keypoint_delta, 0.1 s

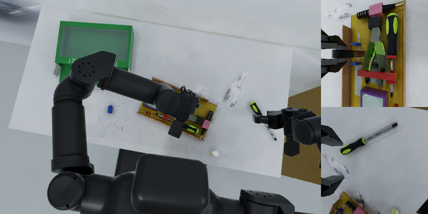R 412 1090 111, -31 92 23, -93 -26 -25, 64. L 109 1081 180, 13 95 29, -92 0 39, 20. Camera 1191, 0 99 14, 100 0 0

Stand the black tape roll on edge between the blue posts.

R511501499530494512529524473 L499500500519501491481501507
